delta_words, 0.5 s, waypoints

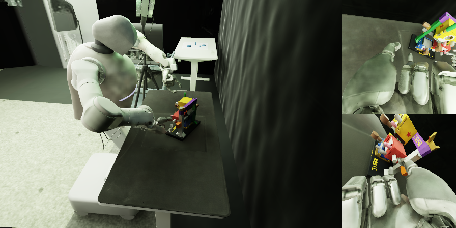R -1 702 1013, 63 9 77, 8 -100 5, 26, tips -51 -77 195, -48 -110 194, -28 -79 96, -7 -84 89, 10 -90 78. L 52 639 1363, 76 39 -52, -64 32 -70, 38, tips -46 70 196, -44 117 196, -25 77 97, -6 79 93, 13 85 84. Camera 816, 0 53 85, 100 0 0

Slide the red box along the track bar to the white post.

R left 3 up 1 near 3 open 3t500499500i500501500r500500500 L right 0 tipaway 0 open 3t500500500i500499500m500500500r500500500l500500500
